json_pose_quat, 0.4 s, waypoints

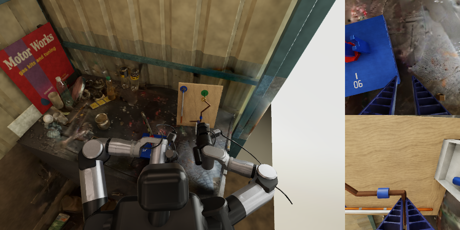R 556 -249 130, 97 -8 -23, -23 -3 -97, 7. L 366 -58 91, 45 -21 -87, -45 -89 -2, 26. Camera -115 -40 1040, 63 -4 -78, -6 -100 0
{"right": {"position": [0.556, -0.249, 0.130], "rotation": [0.411, -0.546, 0.563, -0.465], "gripper": 0.007}, "left": {"position": [0.366, -0.058, 0.091], "rotation": [0.050, 0.940, -0.229, 0.249], "gripper": 0.026}}

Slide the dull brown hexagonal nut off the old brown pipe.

{"right": {"position": [0.563, -0.254, 0.128], "rotation": [0.414, -0.527, 0.571, -0.475], "gripper": 0.000}, "left": {"position": [0.379, -0.051, 0.096], "rotation": [0.055, 0.935, -0.222, 0.271]}}
